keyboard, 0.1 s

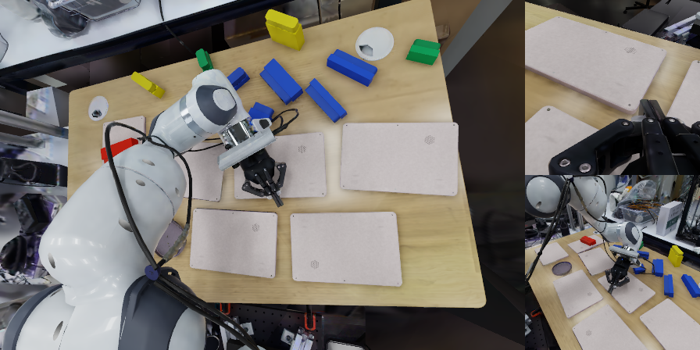R -146 645 6, 39 41 -82, -89 -6 -46, 2. Camera 700, -28 95 11, 96 28 0

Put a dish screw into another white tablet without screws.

> x2
